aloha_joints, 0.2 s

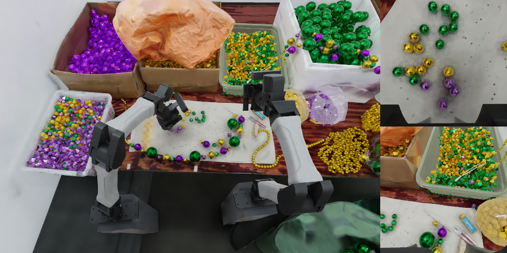R joints -1 71 71 -42 1 0, 331 -310 233, 75 -2 -66, -3 -100 1, 73. L joints -33 120 96 -50 13 36, 360 60 56, 11 -35 -93, -94 -34 1, 35. Camera -124 -19 958, 46 -3 -89, -10 -100 -2
[-0.568, 2.095, 1.681, -0.871, 0.234, 0.626, 0.47, -0.012, 1.239, 1.247, -0.731, 0.015, 0.008, 0.98]

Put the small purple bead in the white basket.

[-0.577, 2.132, 1.644, -0.793, 0.232, 0.616, 0.49, -0.012, 1.239, 1.247, -0.731, 0.015, 0.008, 0.98]
